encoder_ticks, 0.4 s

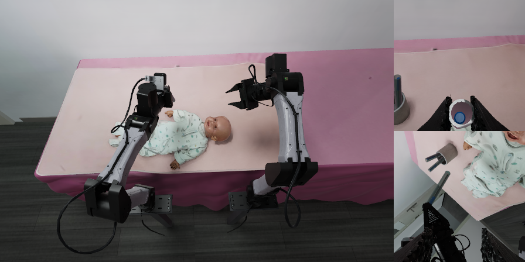R joints -1 84 104 -82 -43 72, 300 -118 347, 36 68 -64, -75 -19 -63, 42. L joints -14 69 59 -9 0 -6, 392 128 304, 91 -25 -32, -23 -97 11, 18. Camera -186 21 941, 51 -2 -86, -4 -100 0
2031,3009,3236,1118,1553,2873,42,1884,2828,2723,1941,2053,1977,18

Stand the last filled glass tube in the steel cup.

1999,2987,3211,1088,1641,2675,42,2041,2972,2772,1917,2015,2045,11
